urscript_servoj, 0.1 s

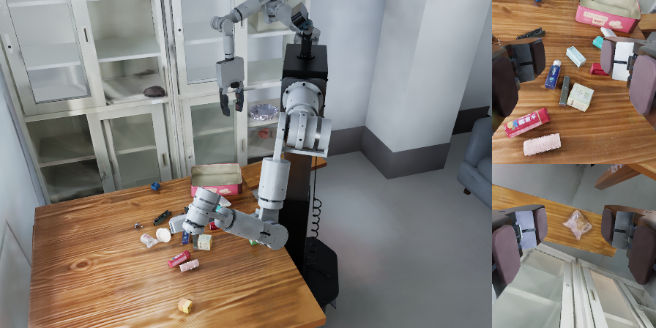R joints 12 34 152 101 -80 70 -99, 357 -406 233, -5 9 -99, 68 73 3, 74. L joints -95 -65 52 -110 -88 120 52, 392 410 211, 23 -79 -57, -92 -36 12, 75. Torso joints 362. Base. Camera 16 1722 1367, 10 -82 -56, -99 -13 0
servoj([0.2077, 0.6002, 2.6569, 1.7560, -1.4007, 1.2267, -1.7196]) # right
rq_move(69) # right
servoj([-1.6536, -1.1329, 0.9019, -1.9160, -1.5327, 2.0947, 0.9072]) # left
rq_move(69) # left
set_torso([0.362])
set_base([0.000, 0.000, 0.0000])

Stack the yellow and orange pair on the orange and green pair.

servoj([0.1571, 0.6511, 2.6663, 1.7073, -1.3246, 1.1836, -1.7271]) # right
rq_move(67) # right
servoj([-1.7768, -1.0520, 0.9790, -1.8874, -1.5355, 2.1730, 0.7168]) # left
set_base([0.000, 0.000, -0.0035])
